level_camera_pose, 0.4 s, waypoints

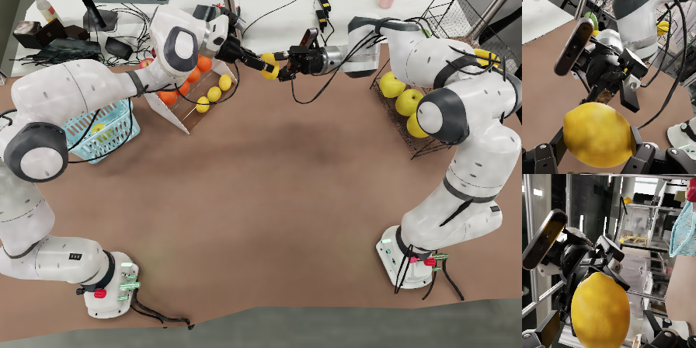R 18 738 690, -94 -18 -30, -23 97 11, 89. L 6 733 692, 84 55 6, 35 -45 -82, 71. Camera 1158, -2 92 40, 100 2 0
R505685422406482470477597511089 L502683423584555506535455418071

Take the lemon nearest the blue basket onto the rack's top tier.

R504684423406481471477597511089 L502683423584555506535455418031
